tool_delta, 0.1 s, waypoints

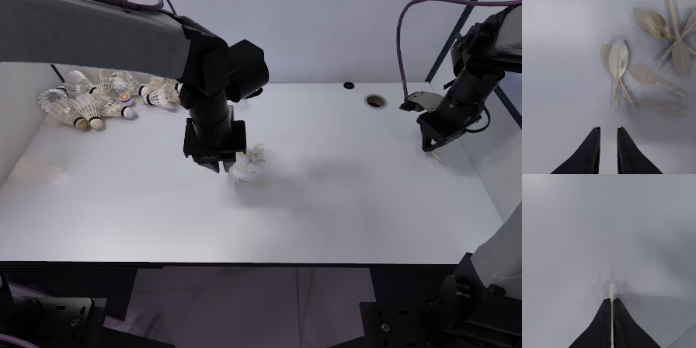R 357 469 397, 2 100 2, 87 -2 49, 1. L -79 437 321, 1 100 1, 100 -1 7, 13. Camera 495, -1 82 57, 100 1 0

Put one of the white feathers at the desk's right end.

R493493511504498501499 L496499502502498499499
